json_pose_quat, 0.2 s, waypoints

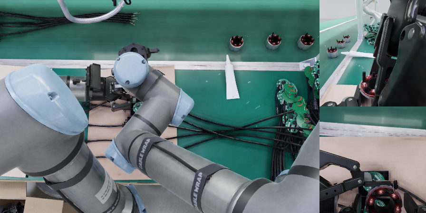R 452 83 91, 26 2 -97, 9 -100 0, 64. L 451 82 86, 9 -96 -26, -100 -9 0, 47. Camera 78 -7 973, 34 3 -94, 2 -100 -2
{"right": {"position": [0.452, 0.083, 0.091], "rotation": [0.005, -0.991, -0.044, -0.129], "gripper": 0.064}, "left": {"position": [0.451, 0.082, 0.086], "rotation": [0.412, 0.586, -0.534, 0.449], "gripper": 0.047}}

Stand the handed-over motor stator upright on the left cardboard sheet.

{"right": {"position": [0.463, 0.038, 0.134], "rotation": [0.004, -0.991, -0.043, -0.130], "gripper": 0.074}, "left": {"position": [0.449, 0.130, 0.084], "rotation": [0.410, 0.587, -0.534, 0.448], "gripper": 0.006}}
